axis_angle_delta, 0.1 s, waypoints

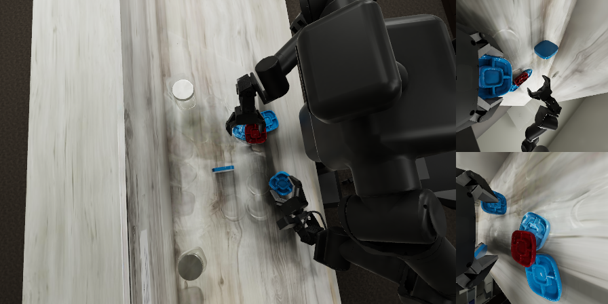R 184 -73 80, 2 57 -82, -100 1 -2, 107. L 78 126 82, 33 -90 -27, -63 -42 65, 89. Camera 286 166 1024, -3 -19 -98, -99 12 0

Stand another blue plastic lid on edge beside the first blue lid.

right position: -1.4 -1.0 0.1; rotation: -0.53 0.60 -0.59 0.4
left position: 0.8 1.4 0.4; rotation: -0.37 0.77 0.52 9.6; gripper: 7.8
